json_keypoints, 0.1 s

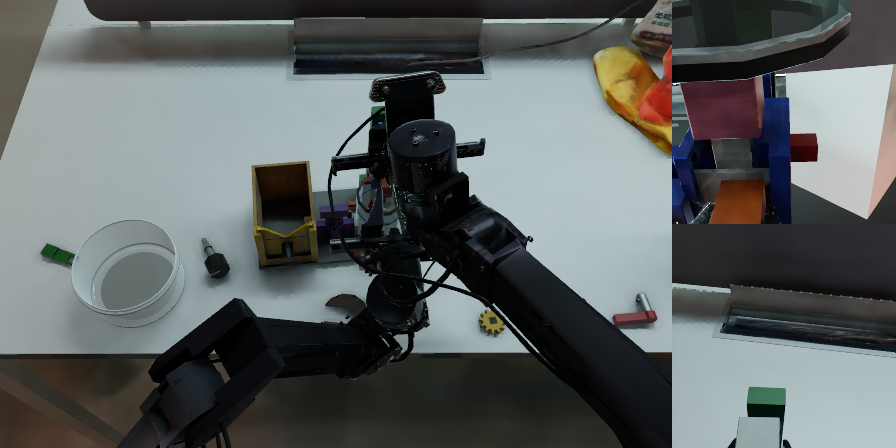R 481 -44 287, 93 18 -33, 19 -98 -1, 14. L 461 -43 171, 98 16 13, -17 99 3, 16. Camera -4 -5 852, 51 4 -86, 6 -100 0
{"right": {"points": [369.8, -65.9, 326.7, 477.7, -27.6, 287.2, 484.1, -60.7, 287.0]}, "left": {"points": [343.4, -62.7, 155.5, 457.8, -25.7, 171.6, 463.7, -61.0, 170.6]}}

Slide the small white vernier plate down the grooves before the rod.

{"right": {"points": [369.8, -65.9, 326.8, 479.1, -34.3, 287.2, 482.8, -54.0, 287.1]}, "left": {"points": [344.7, -61.4, 152.8, 460.4, -32.0, 168.7, 463.8, -51.7, 168.1]}}
